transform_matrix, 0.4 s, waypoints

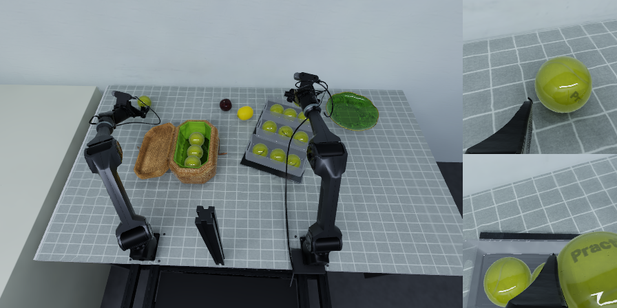R 597 -295 151, 63 -20 -75, -31 -95 0, 61. L 613 457 70, 83 -21 -51, -26 -97 -2, 91. Camera -166 -21 934, 52 2 -86, 3 -100 -1
right matrix: 0.712 -0.315 0.628 0.597 -0.239 -0.949 -0.204 -0.295 0.660 -0.005 -0.751 0.151; gripper: 0.061
left matrix: 0.492 -0.255 0.833 0.613 -0.146 -0.967 -0.210 0.457 0.858 -0.018 -0.513 0.070; gripper: 0.091

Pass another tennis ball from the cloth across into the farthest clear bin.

right matrix: 0.698 -0.319 0.641 0.600 -0.228 -0.948 -0.224 -0.299 0.679 0.010 -0.734 0.155; gripper: 0.030
left matrix: 0.504 -0.232 0.832 0.614 -0.142 -0.972 -0.186 0.465 0.852 -0.025 -0.523 0.062; gripper: 0.092
